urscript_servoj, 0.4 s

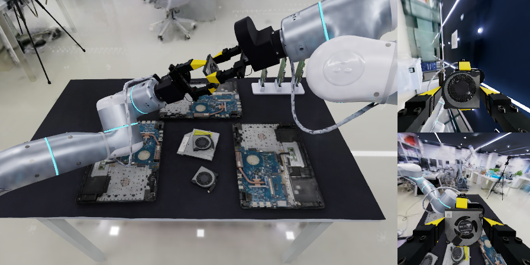R joints 14 -37 17 106 -13 69 -48, 651 -40 326, 27 82 -50, 96 -26 9, 70. L joints 31 -65 -36 91 -42 21 41, 650 -24 310, -26 -82 50, 5 51 86, 69. Camera 110 11 679, 67 0 -74, -4 -100 -3
servoj([0.2456, -0.6413, 0.2910, 1.8469, -0.2351, 1.2048, -0.8306]) # right
rq_move(43) # right
servoj([0.5456, -1.1282, -0.6362, 1.5953, -0.7301, 0.3719, 0.7178]) # left
rq_move(46) # left

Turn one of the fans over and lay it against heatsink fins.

servoj([0.2486, -0.6421, 0.2900, 1.8456, -0.2355, 1.2043, -0.8282]) # right
rq_move(165) # right
rq_move(0) # left
